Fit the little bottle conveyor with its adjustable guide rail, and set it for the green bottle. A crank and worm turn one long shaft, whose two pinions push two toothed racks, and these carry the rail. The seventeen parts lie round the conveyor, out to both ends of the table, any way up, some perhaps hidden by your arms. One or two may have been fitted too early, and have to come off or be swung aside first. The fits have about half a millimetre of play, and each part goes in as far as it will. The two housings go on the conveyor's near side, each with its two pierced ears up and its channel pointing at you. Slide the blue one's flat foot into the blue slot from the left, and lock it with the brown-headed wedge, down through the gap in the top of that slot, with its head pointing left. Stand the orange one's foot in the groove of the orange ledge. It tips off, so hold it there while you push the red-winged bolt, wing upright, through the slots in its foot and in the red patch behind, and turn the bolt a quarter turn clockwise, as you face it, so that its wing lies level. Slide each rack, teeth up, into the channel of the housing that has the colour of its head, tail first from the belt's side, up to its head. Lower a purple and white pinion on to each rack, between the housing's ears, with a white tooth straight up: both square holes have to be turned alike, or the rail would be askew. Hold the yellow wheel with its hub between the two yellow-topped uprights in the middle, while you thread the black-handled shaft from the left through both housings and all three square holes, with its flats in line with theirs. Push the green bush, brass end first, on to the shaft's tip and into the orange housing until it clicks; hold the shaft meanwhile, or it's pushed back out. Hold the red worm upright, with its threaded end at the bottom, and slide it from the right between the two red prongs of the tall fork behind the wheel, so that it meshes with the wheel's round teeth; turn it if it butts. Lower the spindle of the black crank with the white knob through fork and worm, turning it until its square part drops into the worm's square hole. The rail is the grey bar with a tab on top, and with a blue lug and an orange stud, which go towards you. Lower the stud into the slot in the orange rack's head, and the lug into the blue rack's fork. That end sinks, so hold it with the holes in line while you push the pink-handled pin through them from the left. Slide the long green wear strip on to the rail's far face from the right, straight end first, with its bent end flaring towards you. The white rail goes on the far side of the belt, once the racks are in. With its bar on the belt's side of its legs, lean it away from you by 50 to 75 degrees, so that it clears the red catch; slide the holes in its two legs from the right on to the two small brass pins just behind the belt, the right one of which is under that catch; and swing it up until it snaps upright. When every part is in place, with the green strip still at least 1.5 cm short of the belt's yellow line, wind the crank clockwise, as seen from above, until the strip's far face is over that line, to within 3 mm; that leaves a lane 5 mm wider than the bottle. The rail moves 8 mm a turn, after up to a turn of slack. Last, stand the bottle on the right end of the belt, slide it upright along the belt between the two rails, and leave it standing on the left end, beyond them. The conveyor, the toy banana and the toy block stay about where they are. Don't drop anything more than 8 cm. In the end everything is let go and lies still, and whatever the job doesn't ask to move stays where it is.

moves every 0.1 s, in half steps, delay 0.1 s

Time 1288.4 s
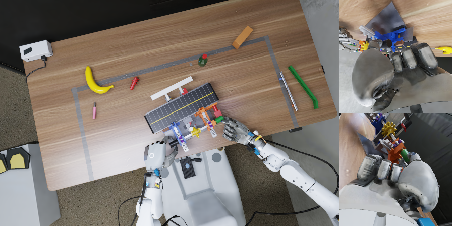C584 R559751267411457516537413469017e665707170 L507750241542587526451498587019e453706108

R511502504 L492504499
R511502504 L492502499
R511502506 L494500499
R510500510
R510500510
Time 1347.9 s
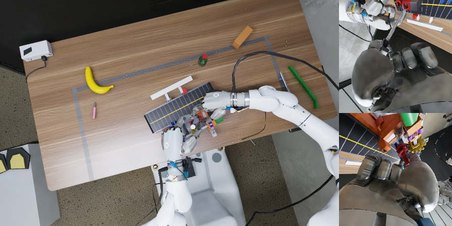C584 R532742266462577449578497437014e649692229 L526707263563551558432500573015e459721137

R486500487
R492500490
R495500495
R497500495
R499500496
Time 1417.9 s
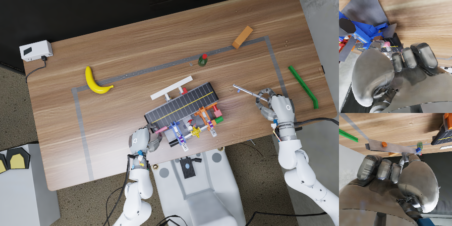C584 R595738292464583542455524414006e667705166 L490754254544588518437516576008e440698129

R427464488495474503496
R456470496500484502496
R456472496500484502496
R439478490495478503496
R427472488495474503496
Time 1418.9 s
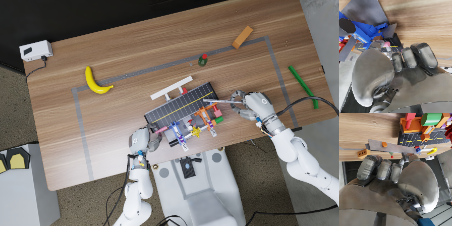C584 R563732284448584514492511401006e669701182 L490754254544588518437516576008e440698129

R429488490495474503496
R429486490495474503496
R428488492495474503496
R428488492497474504496
R428488492497474504496
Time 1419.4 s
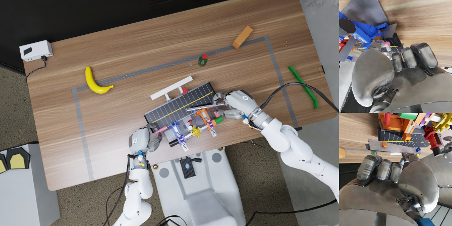C584 R546732280445583496514504401006e664702195 L490754254544588518437516576008e440698129

R426488492495474505496
R428486492495474505496
R432492495495476503496
R440496497495480503496
R450498497497484504496
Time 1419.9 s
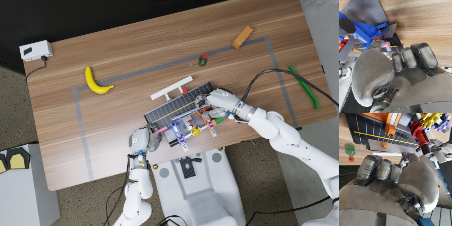C584 R528733277446581477537498407006e655706208 L490754254544588518437516576008e440698129

R460498498499486504496
R476498499500492502496
R489506502
R495512503
R498516502
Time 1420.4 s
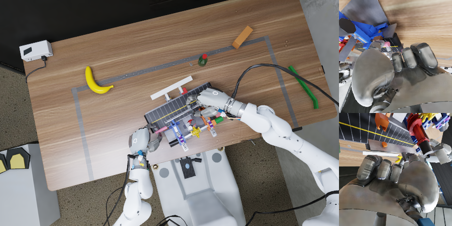C584 R522734276446580473543498410006e650709212 L490754254544588518437516576008e440698129

R498512500
R498512500
R498512500
R500512500
R500508500
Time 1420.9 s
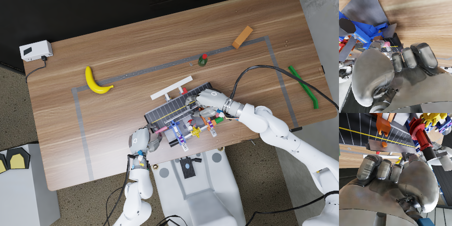C584 R522738276446580473543498410006e650710211 L490754254544588518437516576008e440698129

hold
hold
R498496502
R500496502
R500496502
R500496502
R500496502
R500496502
R500496502
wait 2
R501502496498502500496
R501506492
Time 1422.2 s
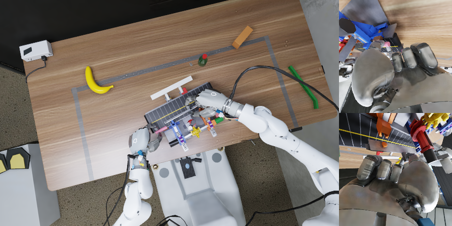C584 R522739276446580473542498409006e650710211 L490754254544588518437516576008e440698129

R500508490498502500496
R500510492
R501508496
R499504496
R499502496
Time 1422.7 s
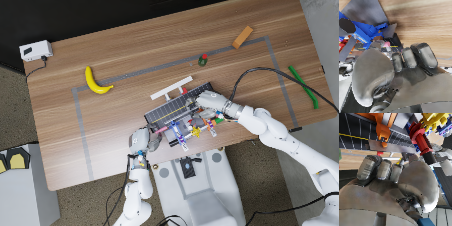C584 R522740275446580473541497409006e650710210 L490754254544588518437516576008e440698129

R501502496
R500502498
hold
hold
hold
R501504496
R501506496498502500496
R501504496
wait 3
R498504500
R500508500
R500510500
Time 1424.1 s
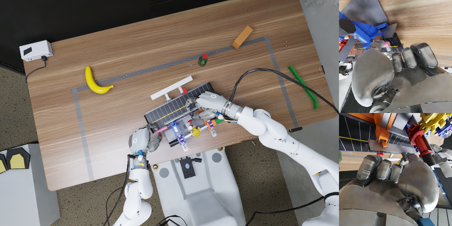C584 R522741275446579473540496409006e650711209 L490754254544588518437516576007e440698129

R500512500
R500512498
R500512498
R500512498
R500510498
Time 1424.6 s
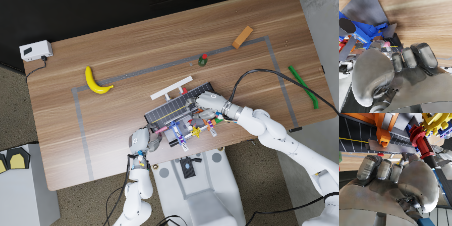C584 R522743275446579473540497409006e650711209 L490754254544588518437516576007e440698129

R500506498
R500506498
R500506498
R500506498
hold
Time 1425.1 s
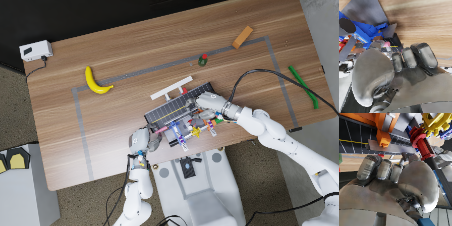C584 R522744275446579473540496409006e650711209 L490754254544588518437516576007e440698129

hold
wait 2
R500504500
R500508500
R500512500
R500512500
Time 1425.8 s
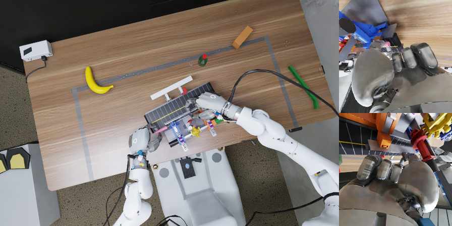C584 R522745275446580473540496409006e650711209 L490754254544588518437516576007e440698129

R500510500500500502496
R500512500
R500510498
R498506498
hold
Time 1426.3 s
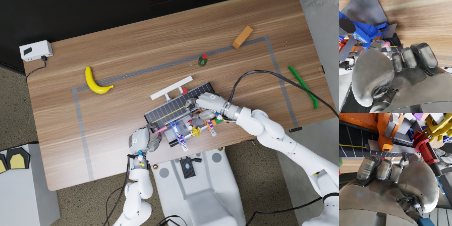C584 R522747275445579473540497409006e649712208 L490754254544588518437516576007e440698129

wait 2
R500500498 L500502502500504498496
L499502504500506498496
R501500496500498500496 L498502502500508498496
R501500496 L498502502502508498496
R501500496 L502502502
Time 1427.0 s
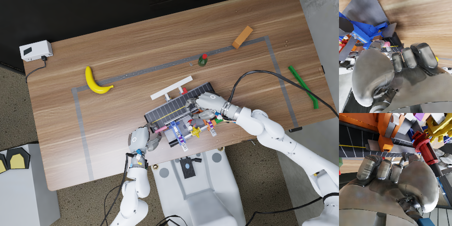C584 R522747275445579473541497409006e649712208 L490754255546587517441516579007e439697129

L504504503
L506502503
L507502503
L507500503
L507500503
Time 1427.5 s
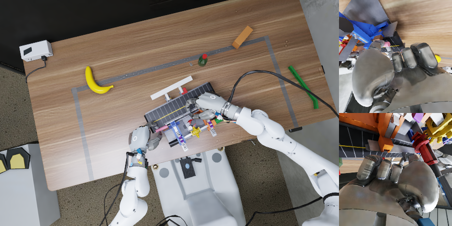C584 R522747275446579473541496409006e649712208 L491755256546587517442516580007e439697129

L506500501
L506500499
L506500499e507510497
L506500499e507510497
L506500499
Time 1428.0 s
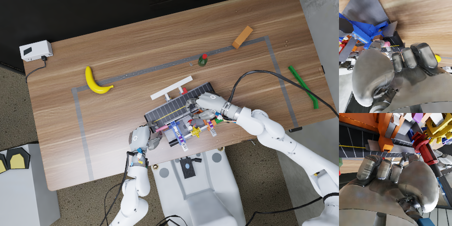C584 R522747275445579473541496409006e649712208 L491755256546587517442515580007e440698129

L506500499
L506500499
L506500499
L506498499
L506498501
L506500501
L506500499
L506498499
L506498499
R500498500500498502496 L506498499
L506498499
L508500500
L508500501
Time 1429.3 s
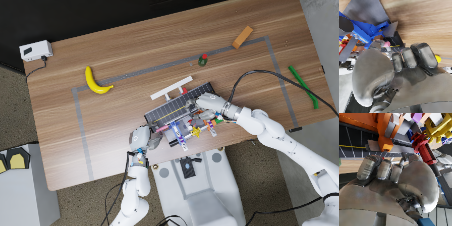C584 R522747274445579472542497409006e649712208 L491755256546587517442516580007e440699129

L510498502
L510498502
L509498504
L508498501
L506498501
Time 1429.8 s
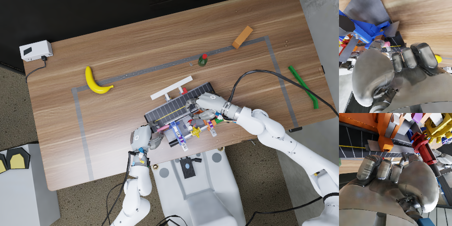C584 R522747274445579472542496409006e649712208 L493755256546587517442516580007e441700130

hold
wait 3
L504500501
L506500501
L508500501
L510498502
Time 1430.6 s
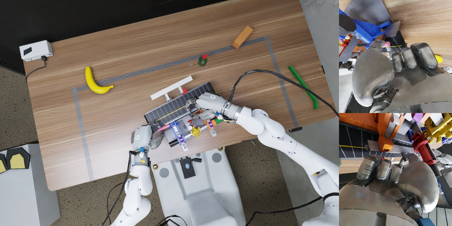C584 R522747274445579472542496409006e649712208 L493755257546587517442516580007e441700130

L509498504
L509500504
L509500504
L509500504
L508498501
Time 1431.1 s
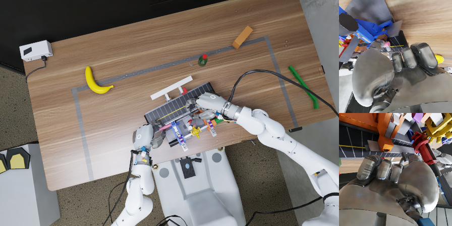C584 R522747275445579472542496409006e649712208 L495755258546587517441516580007e441702132

L508498500
L508500500
L508500500
L508500500
L508500500
L508500500
L508500500
L508500500
L508500500
L508500500
L508500500
L508500500
L504500501
L502502500
R500500500500500500514 L502500500500500500518
R500500500500500500513 L502500500500500500518
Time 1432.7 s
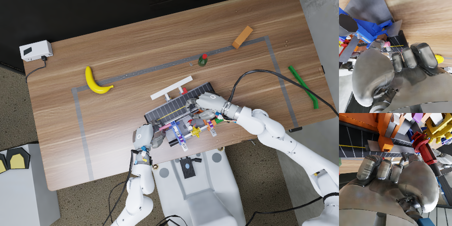C584 R522747275445579472542497409006e649712208 L495755258546587517441516579008e441702132

R500500500500500500509 L502500500500500500513
R502502502 L494502501
R502502502 L494502501
L492502500
L491502502
R503486507 L484488499
R506472509 L476474497
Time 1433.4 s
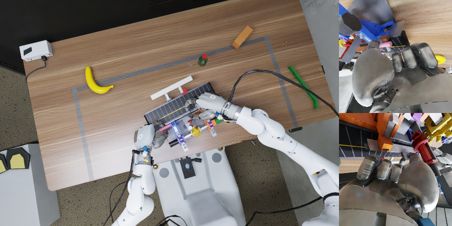C584 R522746274445578471542496409015e649712209 L496754257547587516442516580020e441701132

R511446516 L465458491
R514432521 L460452486
R509452516 L470472488
R504480509 L484502489
R504500503 L493512493
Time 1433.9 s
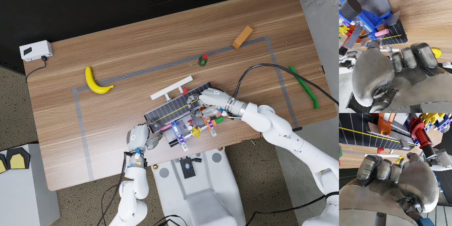C584 R524736277445578472542497409015e651709210 L491744256546587517442515580020e438695129

L492504499
L492502500
L492502500
L490502500
L490502500
L490504500
L492504500
L490504500
L490504500
L489502502
L489502502
L489502502
R530506502500510500505 L489502502
R558512503500520498505 L489502502
R574520498498524498500 L489502502
R547516491498514498500 L491502502
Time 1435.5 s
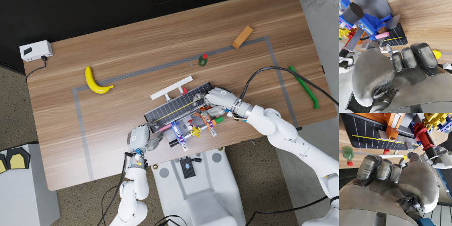C584 R531737279443579477533497406018e656707206 L491745256547587516442516580020e438695129

R548518493498514498506 L494500501
R560514497500520498506
R574520498498524498500
R547518491498514498500
R548518493498514498505
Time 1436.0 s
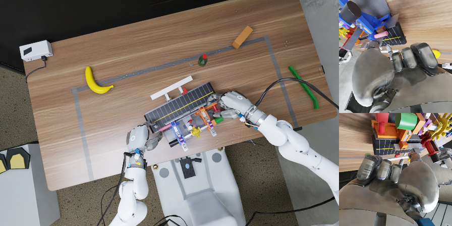C584 R545740279441580486518496402023e665702195 L490745256546587517442516580020e438695129

R560514497498520498505
R574518498498524498500
R546516493498514500500
R546518493498516500506
R560514497500520498506
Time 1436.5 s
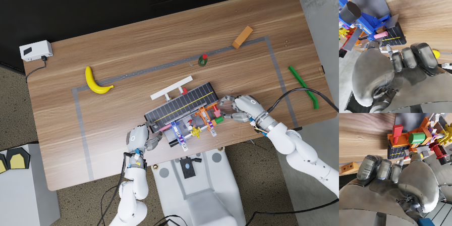C584 R559743279441580495503496400028e669699184 L490745256546587517442516580020e438695129

R574518498498524498500
R548514495498516500500
R548514495498516500500
R559512499500520498500
R573516502500524498500
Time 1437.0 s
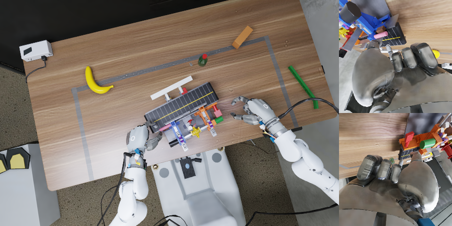C584 R575746280442581506484496401032e671698172 L490745256546587517441516580020e438695129

R545512496500516498500
R547512497498516498500
R559510499500520500500
R575514502500524498500
R547512499500516498500
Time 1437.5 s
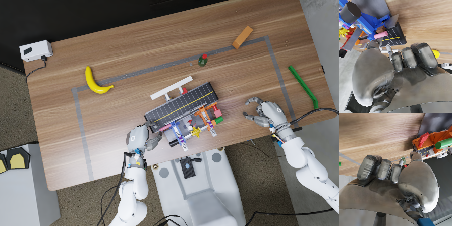C584 R590750280445582515467496406032e671698162 L490745256546587517441516580020e438695129

R545510498500516498500
R557510501500520500500
R573514502500526498500
R547510501500516498500
R545508498500514500500
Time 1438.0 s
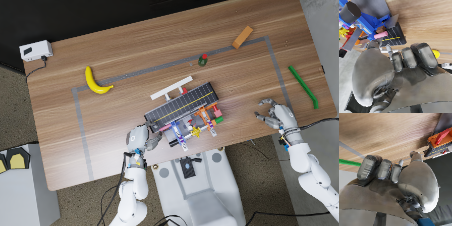C584 R602752280449583523454496411032e670699155 L490745256546587517441516580020e438695129

R561510501500520500500
R577516502500526498500
R549512501500516498500
R547510501500516498500
R563512502500522498500
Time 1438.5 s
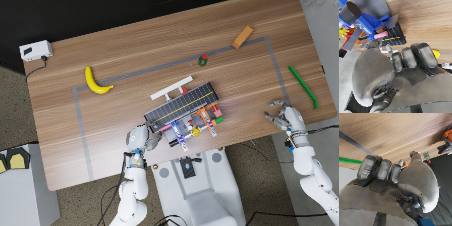C584 R614755280454583530441497419032e668700149 L490745256546587517441516580020e438695129

R575514502500526498500
R549510501500516498500
R548508503500516498500
R562510506500520498500
R577514504500526498500
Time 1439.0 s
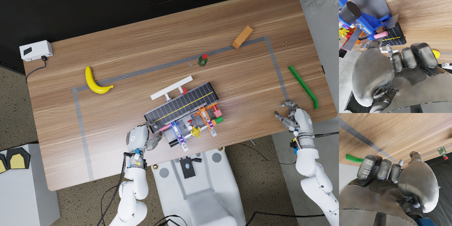C584 R630758281462584538427498431032e664702145 L490745256546587517441516580020e438695129

R548508503500516500500
R546508503500516500500
R560510505500520498500
R575514504500526498500
R546506505502516500500
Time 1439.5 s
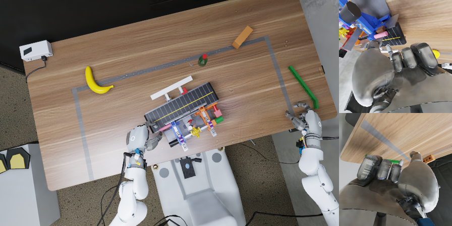C584 R646761281470585543416498445032e661706144 L490745256546587517441516580020e438695129

R546506505502516500500
R560510505500522498500
R575514504500526498500
R544506506502516498500
R548506505502516498500
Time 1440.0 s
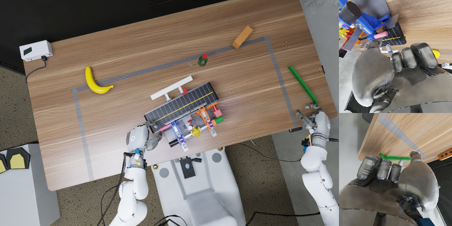C584 R658764282478585547409499458032e657710145 L490745256546587517441516580020e438695129

R560510505500520498500
R575514504500526498500
R546506505502516500500
R544506504502516500500e493512515
R554510504500518498500
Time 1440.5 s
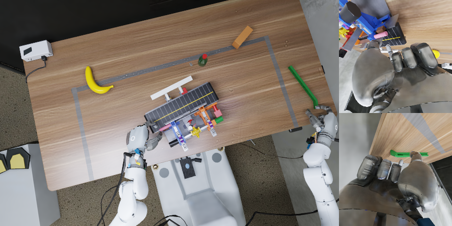C584 R672767282487585551404500474032e654714148 L490745256546587517441516580020e438695129

R556510505500518498500
R544504506500514498500
R530504504500510500500
R519510510502508500500
R512514510502506500500
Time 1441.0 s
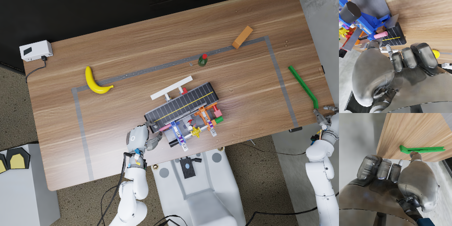C584 R682769283493586551401502485032e653717151 L490745256546587517441516580020e438695129

R506516509
R504514509500502500500
R507512507
R506512509500504498500
R506510509
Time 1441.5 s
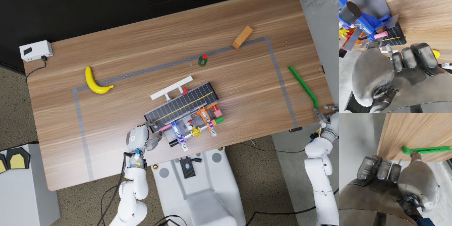C584 R684772285494586551401501487032e652718154 L490745256546587517441516580020e438695129

R502510509
R501506504
hold
hold
hold
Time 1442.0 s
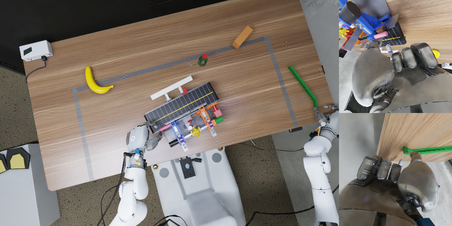C584 R685774286495585552401502488032e651720156 L490745256546587517441516580020e438695129

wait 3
R499510508
R498518512
R495522513
R498516512
R498510510
R499508508
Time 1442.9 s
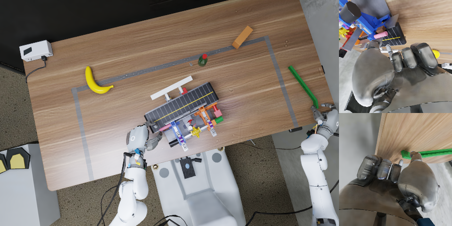C584 R684778288495586552401502488032e650721158 L490745256546587517441516580020e438695129

R498510510
R500512510
R500512510
R499506506500502500466
R500502502500502500466
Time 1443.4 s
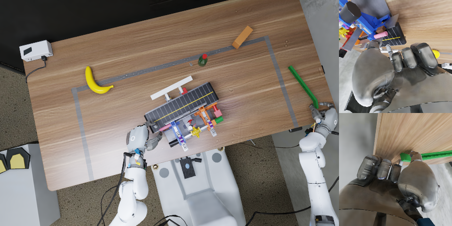C584 R684781290496585552401502488020e649722160 L490745256546587517441516580020e438695129

R500498500500500500492
R500498500500500500495
R500500500500500500495
R500498500500500500495
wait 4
R500480500
R500462500
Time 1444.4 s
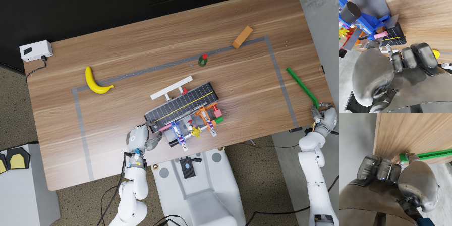C584 R684780290496586551401502489007e649722161 L490745256546587517441516580020e438695129

R496448501
R492446500
R486446497
R484444497
R488466498
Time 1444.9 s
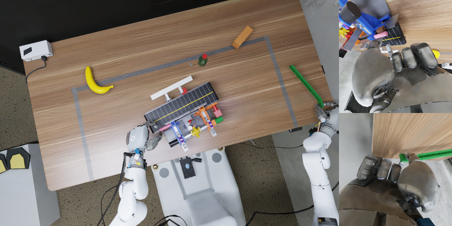C584 R682769289496586551401502489007e651720159 L490745256546587517441516580020e438695129

R496486501
hold
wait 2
R471496511500486500495
R445490520498472500495
R450490515498476500495
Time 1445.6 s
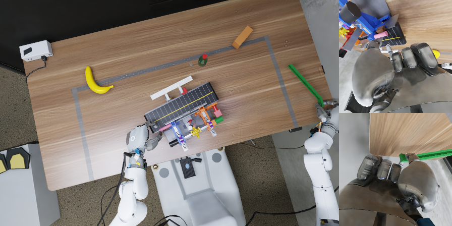C584 R676764292491586551402502480007e654718159 L490745256546587517441516580020e438695129

R451492513498474500495
R437494519500468500495
R452492515500476500495
R455496514498476500495
R439492519498470500495
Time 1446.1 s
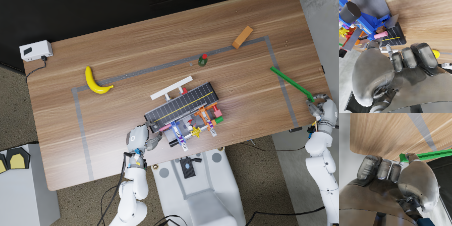C584 R665762295481586548408501461007e660712158 L490745256546587517441516580020e438695129

R454492516498476498495
R457494514498476500495
R445492520498470500495
R458492516500478500495
R458492516500478498495
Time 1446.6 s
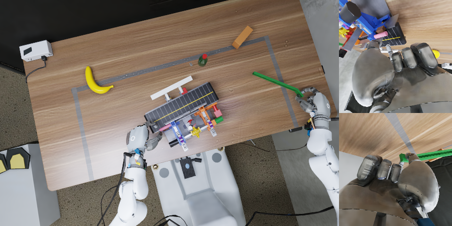C584 R651760300470586541420501440007e666706161 L490745256546587517441516580020e438695129

R446494518498472500495
R456492516500476500495
R458494516500476500495
R445494520498472500495
R455492520498478498495
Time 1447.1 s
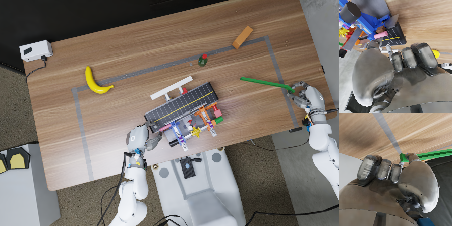C584 R638758304461586533435500424007e669702166 L490745256546587517441516580020e438695129

R453490522500476500495
R443490522500470500495
R456492518500476500495
R455490522500476500495
R445492524498472500495
